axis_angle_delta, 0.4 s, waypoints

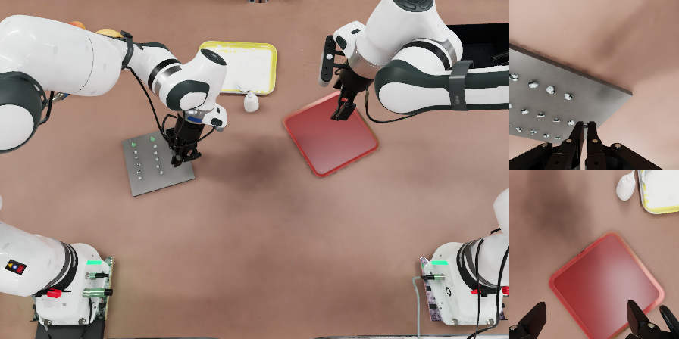R 390 -184 237, 3 17 -98, 99 -16 0, 90. L 303 261 58, -41 40 -82, -70 -72 1, 8. Camera -93 15 1045, 35 1 -94, 0 -100 -1

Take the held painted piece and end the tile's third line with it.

right position: 0.1 0.0 -0.2; rotation: -0.91 -0.41 -0.09 0.4; gripper: 8.9
left position: 0.1 0.2 0.2; rotation: 0.85 0.51 0.12 0.3; gripper: 0.0
